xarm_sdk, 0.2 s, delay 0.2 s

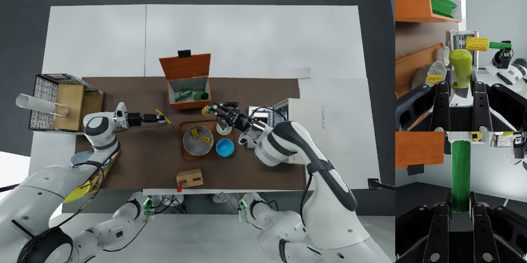R 595 -92 334, 51 86 -4, -86 51 0, 24. L 570 173 214, 10 -97 -20, -3 -20 98, 30. Camera 435 -17 874, 9 0 -100, 0 -100 0
right.set_servo_cartesian([594.6, -91.6, 333.6, -176.9, 87.5, -117.5])
right.set_gripper_position(228)
left.set_servo_cartesian([570.0, 172.7, 213.8, 101.6, -2.8, 5.3])
left.set_gripper_position(287)

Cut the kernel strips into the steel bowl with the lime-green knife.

right.set_servo_cartesian([454.3, -62.3, 291.7, -210.5, 87.0, -129.8])
right.set_gripper_position(1)
left.set_servo_cartesian([570.0, 172.7, 213.9, 101.6, -3.0, 5.3])
left.set_gripper_position(4)
